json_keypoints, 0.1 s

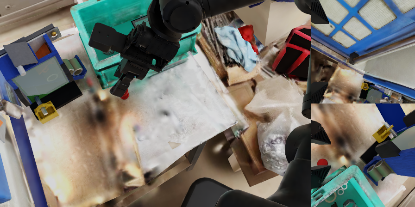R 453 -284 126, 35 20 -92, 30 -95 -10, 44. L 265 227 540, 56 -11 -82, -18 -98 1, 108. Camera 178 19 1032, 16 -31 -94, -88 -47 0
{"right": {"points": [412.0, -308.1, 236.2, 443.8, -253.3, 129.4, 463.0, -314.3, 123.1]}, "left": {"points": [197.6, 240.7, 638.3, 253.8, 164.5, 540.7, 276.2, 290.3, 539.1]}}

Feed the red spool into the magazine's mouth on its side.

{"right": {"points": [409.8, -308.1, 220.3, 439.2, -258.8, 110.2, 456.0, -320.2, 105.7]}}
